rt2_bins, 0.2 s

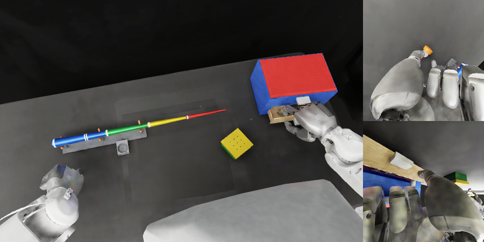R 474 -360 51, 46 19 -87, -88 3 -47, 15, tips -38 -83 195, -36 -103 193, -19 -77 100, 0 -79 94, 19 -84 81. L 390 358 54, 12 48 -87, 97 -25 0, 34, tips -45 77 197, -42 118 197, -17 76 101, 2 78 95, 22 81 85. Camera 191 52 875, 38 -8 -92, -20 -98 0

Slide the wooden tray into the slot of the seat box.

0 128 127 128 128 128 128 212 128 128 128 128 128 128 128 128 128 128 128 128 128 128 128 128 128 128 128 128 128 157 128 128 128 128 128 128 128 128 128 128 128 128 128 128 128
